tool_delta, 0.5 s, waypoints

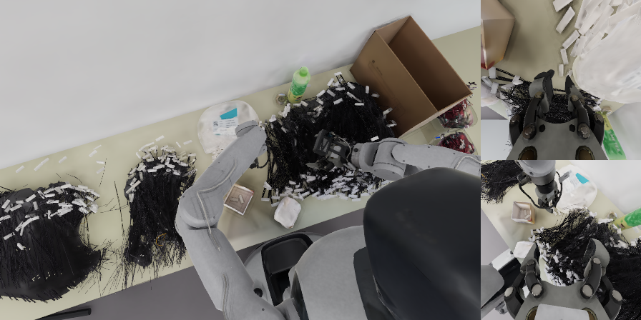R 235 921 281, -71 65 28, 37 0 93, 89. L 32 1103 304, -1 100 1, -36 -1 93, 18. Camera 1156, 0 96 26, 100 0 0

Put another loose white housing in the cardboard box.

R500500500500500500502 L493503517501500498501
